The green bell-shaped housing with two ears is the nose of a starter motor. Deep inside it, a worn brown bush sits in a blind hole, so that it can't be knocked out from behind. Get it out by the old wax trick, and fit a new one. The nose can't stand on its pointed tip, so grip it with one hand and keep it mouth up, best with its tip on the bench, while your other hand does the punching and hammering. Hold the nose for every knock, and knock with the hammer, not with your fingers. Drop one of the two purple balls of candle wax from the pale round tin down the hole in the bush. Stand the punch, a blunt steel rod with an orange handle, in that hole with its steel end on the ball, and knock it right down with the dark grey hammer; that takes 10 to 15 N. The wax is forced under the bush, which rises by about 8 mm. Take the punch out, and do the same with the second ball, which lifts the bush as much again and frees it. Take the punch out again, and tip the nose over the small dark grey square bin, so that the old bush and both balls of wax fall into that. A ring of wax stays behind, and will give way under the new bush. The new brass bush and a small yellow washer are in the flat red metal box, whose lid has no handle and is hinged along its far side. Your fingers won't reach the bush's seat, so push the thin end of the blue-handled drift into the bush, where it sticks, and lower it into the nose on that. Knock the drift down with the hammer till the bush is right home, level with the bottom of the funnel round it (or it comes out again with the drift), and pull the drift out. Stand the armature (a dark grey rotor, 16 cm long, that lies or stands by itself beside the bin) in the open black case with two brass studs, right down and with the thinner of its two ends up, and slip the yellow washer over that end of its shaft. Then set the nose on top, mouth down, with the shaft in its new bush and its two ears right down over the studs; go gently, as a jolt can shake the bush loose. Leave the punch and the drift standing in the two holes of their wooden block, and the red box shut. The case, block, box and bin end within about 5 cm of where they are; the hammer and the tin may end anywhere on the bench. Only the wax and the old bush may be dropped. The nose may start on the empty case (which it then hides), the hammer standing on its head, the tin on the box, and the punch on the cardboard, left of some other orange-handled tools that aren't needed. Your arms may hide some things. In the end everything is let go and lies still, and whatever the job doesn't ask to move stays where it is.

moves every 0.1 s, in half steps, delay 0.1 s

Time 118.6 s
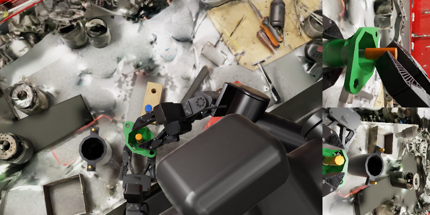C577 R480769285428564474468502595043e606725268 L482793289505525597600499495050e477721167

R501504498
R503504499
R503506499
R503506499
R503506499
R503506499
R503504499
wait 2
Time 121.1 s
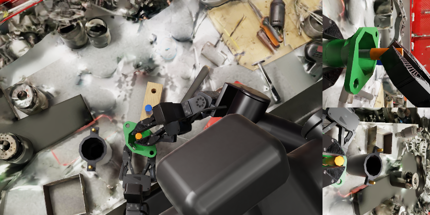C577 R480766285428565475469502595019e605726269 L482793289505525597600499495050e477721167

R498466499
R498466499
R498444499
R497422501
R499418527
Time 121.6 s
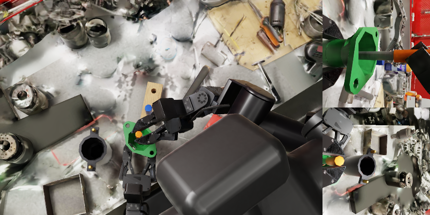C577 R481755285429565474468503595019e604726272 L482793289505525597600499495050e477721167

R501428553
R506454574504502505500
R511474578504502505500
R517490575
R516502576
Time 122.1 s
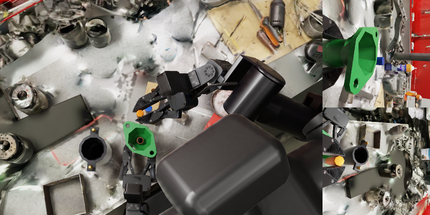C577 R483744300427564475468501595019e601725280 L482793289505525597600499495050e477721167

R514512576502504501500
R517518575
R516532563
R515544558501504498500
R516552551
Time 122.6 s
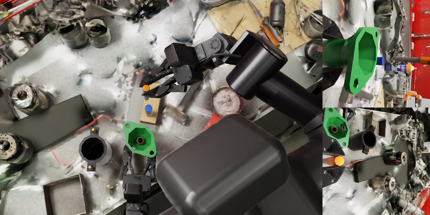C577 R486751317427564477470500595019e602724283 L482793289505525597600499495050e477721167

R514556542
R512558536
R511550526500502500500
R509538521
R505522512
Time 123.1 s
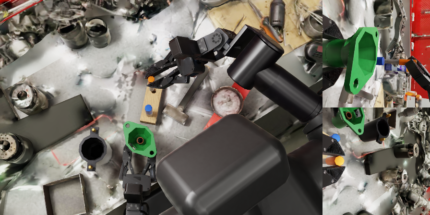C577 R489763325427564478471499596019e603724283 L482793289505525597600499495050e477721167

R501520507
R500518504500502500500
R499518502
R498516499
R500516500
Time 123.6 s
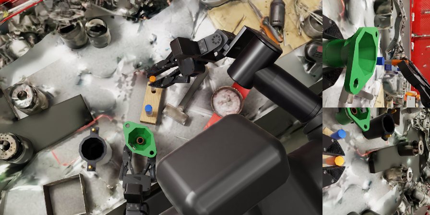C577 R489768327427564479472500596019e603724283 L482793289505525597600499495050e477721167

R500512500
R500512500
R499512502
R499512502
R500506500
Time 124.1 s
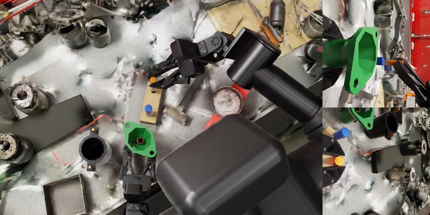C577 R490772327427565479472500596019e602724283 L482793289505525597600499495050e477721167

R498500499
hold
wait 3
R502502501
R504506500
R504510500
